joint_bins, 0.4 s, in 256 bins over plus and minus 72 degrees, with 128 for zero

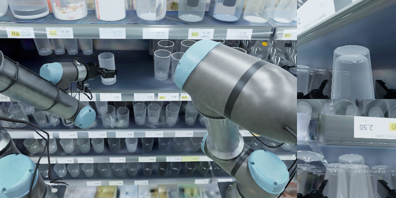R joints 37 -117 155 -177 -40 -34, 456 -424 62, 90 7 -43, -8 100 0, 87. L joints 51 -87 142 -213 -86 -2, 507 154 62, 76 -53 -37, 57 82 0, 87. Camera -339 7 557, 78 -4 -62, -3 -100 2

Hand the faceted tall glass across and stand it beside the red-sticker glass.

132 135 126 121 125 132 139 127 114 138 132 129 127 255
